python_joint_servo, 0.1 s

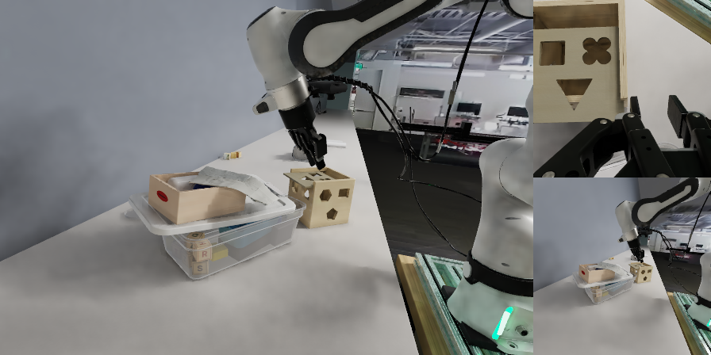R joints 0 -7 1 -124 -19 93 -30, 404 -78 200, -40 -33 -86, -61 79 -2, 32. Camera 362 614 358, 23 -93 -29, -96 -26 7
arm.servo_j([0.004, -0.114, 0.021, -2.156, -0.332, 1.626, -0.526])
arm.gripper.move(0.032)

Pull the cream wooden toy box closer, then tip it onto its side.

arm.servo_j([-0.002, -0.073, 0.015, -2.117, -0.355, 1.593, -0.561])
arm.gripper.move(0.031)
